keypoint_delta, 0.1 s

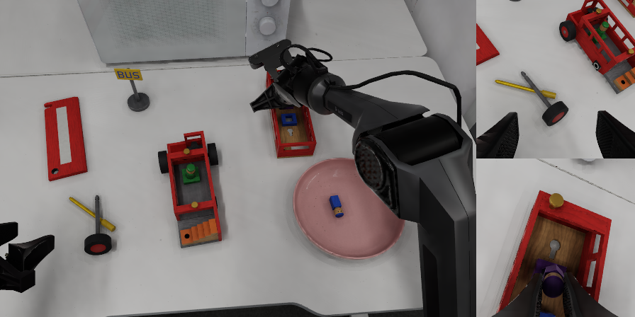R 104 633 567, 5 81 59, 91 -28 31, 15. L -293 515 196, 36 67 65, 92 -15 -36, 59. Camera 693, 0 85 53, 100 0 0

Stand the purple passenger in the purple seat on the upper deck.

R500502501506498501496501497 L500500500504499499496500502
